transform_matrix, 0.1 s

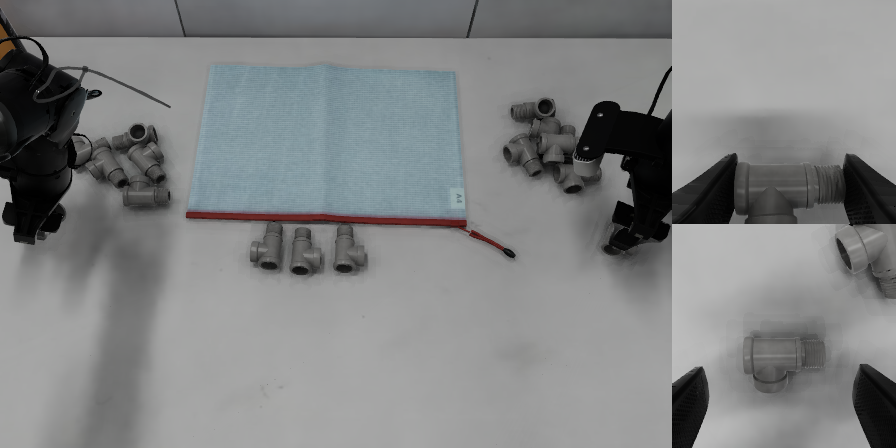R 393 -329 61, -4 1 -100, 90 -44 -3, 75. L 389 340 51, -1 36 -93, 100 -1 -1, 54. Camera 38 -5 703, 46 1 -89, 2 -100 0
right matrix: 0.440 0.897 -0.036 0.393 0.898 -0.440 0.007 -0.329 -0.009 -0.035 -0.999 0.061; gripper: 0.075
left matrix: 0.014 1.000 -0.006 0.389 0.932 -0.011 0.362 0.340 0.362 -0.010 -0.932 0.051; gripper: 0.054

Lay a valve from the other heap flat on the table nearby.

right matrix: 0.429 0.903 -0.027 0.394 0.903 -0.429 0.005 -0.333 -0.007 -0.026 -1.000 0.020; gripper: 0.076
left matrix: 0.023 1.000 -0.018 0.388 0.935 -0.015 0.353 0.340 0.353 -0.025 -0.935 0.021; gripper: 0.013
